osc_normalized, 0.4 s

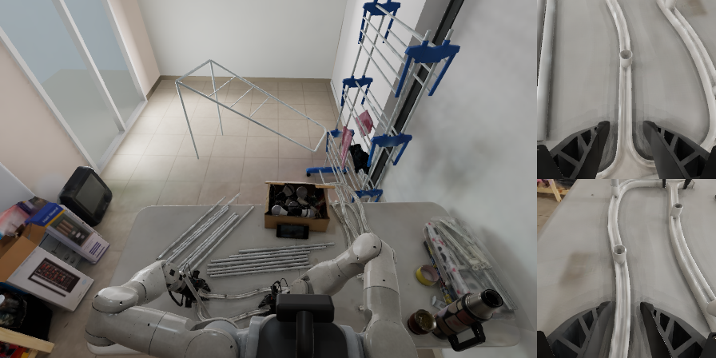R 211 105 13, -10 69 -71, 99 15 1, 30. L 266 352 26, -2 -53 -85, -100 4 0, 33. Camera -107 80 1196, 68 1 -74, 3 -100 1

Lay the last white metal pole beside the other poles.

[-0.002, 0.005, -0.005, 0.001, 0.002, 0.002, 1.00, -0.044, 0.080, 0.110, -0.203, -0.104, 0.223, 0.03]
